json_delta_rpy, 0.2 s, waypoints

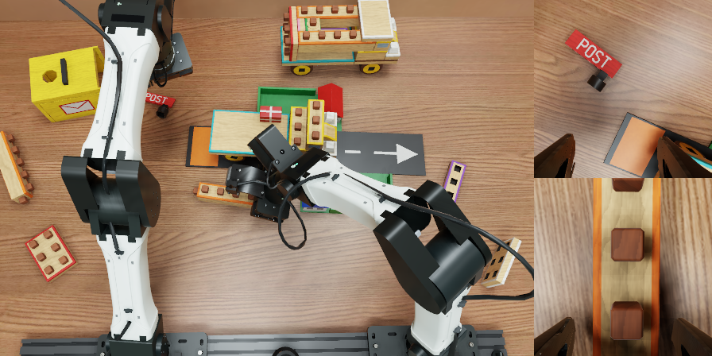R 291 46 23, 7 37 -93, 98 -18 1, 61. L 498 221 171, 25 9 -96, 34 -94 0, 53. Camera 18 44 908, 34 -2 -94, -3 -100 1

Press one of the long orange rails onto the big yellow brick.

{"right": {"position": {"x": 0.7, "y": 0.9, "z": 1.7}, "rotation": {"roll": -0.1, "pitch": 0.4, "yaw": 0.1}, "grip": 0.66}, "left": {"position": {"x": 0.5, "y": -0.5, "z": 0.9}, "rotation": {"roll": -0.1, "pitch": -0.1, "yaw": -0.4}}}
